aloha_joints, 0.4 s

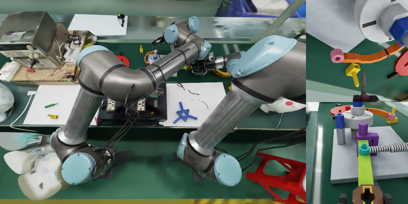R joints 60 -56 101 -110 -37 59, 635 -273 54, 18 82 -55, 98 -21 1, 45. L joints 45 -39 49 -86 -44 -89, 773 -7 158, 39 63 -67, -68 69 25, 15. Camera 76 1 753, 38 0 -93, 1 -100 0
[0.784, -0.676, 0.860, -1.502, -0.763, -1.562, 0.17, 1.049, -0.986, 1.771, -1.915, -0.648, 1.030, 0.51]

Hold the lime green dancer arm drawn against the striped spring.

[0.772, -0.613, 0.788, -1.486, -0.737, -1.894, 0.00, 1.049, -0.986, 1.771, -1.915, -0.648, 1.030, 0.52]
